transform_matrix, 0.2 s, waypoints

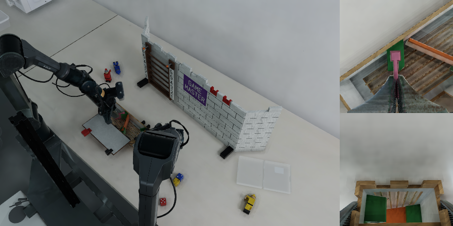R 261 4 31, -3 68 -73, -100 -4 0, 84. L 261 172 32, 29 -18 -94, -53 -85 0, 3. Camera -108 -512 1010, 43 43 -79, 70 -71 -1
right matrix: 0.026 -0.999 -0.030 0.261 -0.730 -0.039 0.682 0.004 -0.683 0.005 -0.730 0.031; gripper: 0.084
left matrix: 0.794 -0.533 0.293 0.261 -0.500 -0.846 -0.185 0.172 0.346 0.000 -0.938 0.032; gripper: 0.003

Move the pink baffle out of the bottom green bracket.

right gripper: 0.043
left matrix: 0.790 -0.539 0.293 0.260 -0.505 -0.843 -0.186 0.171 0.347 -0.001 -0.938 0.054; gripper: 0.000
